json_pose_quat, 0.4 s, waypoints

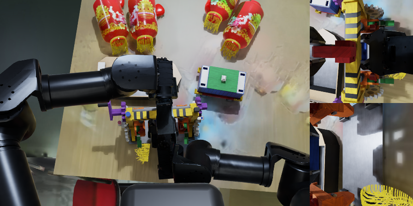R 353 -3 112, 67 4 -74, -6 100 0, 50. L 406 -1 245, 10 0 -99, -6 100 0, 23. Camera 155 20 1162, 24 0 -97, 0 -100 0
{"right": {"position": [0.353, -0.003, 0.112], "rotation": [0.361, -0.028, 0.932, 0.012], "gripper": 0.050}, "left": {"position": [0.406, -0.001, 0.245], "rotation": [0.050, -0.031, 0.998, -0.001], "gripper": 0.023}}

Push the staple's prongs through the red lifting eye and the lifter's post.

{"right": {"position": [0.353, -0.003, 0.113], "rotation": [0.368, -0.026, 0.929, 0.013], "gripper": 0.007}, "left": {"position": [0.396, -0.001, 0.243], "rotation": [0.051, -0.030, 0.998, 0.000], "gripper": 0.000}}
